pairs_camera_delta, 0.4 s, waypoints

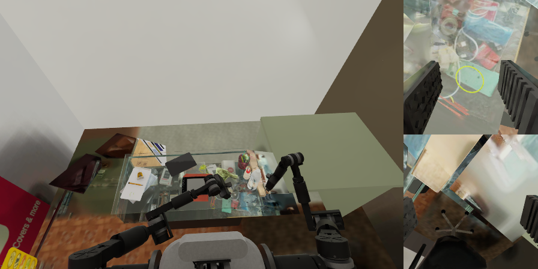R 446 322 1246, 2 64 77, 71 -55 44, 80. L 170 366 1282, 46 44 77, 34 71 -61, 43. Camera 1268, -2 -64 -77

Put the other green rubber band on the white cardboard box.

R: rotation rx=-0.1 ry=+0.1 rz=+0.0 | L: position x=+6 y=+20 z=+22 rotation rx=+0.0 ry=+0.0 rz=+0.2 grip=+1
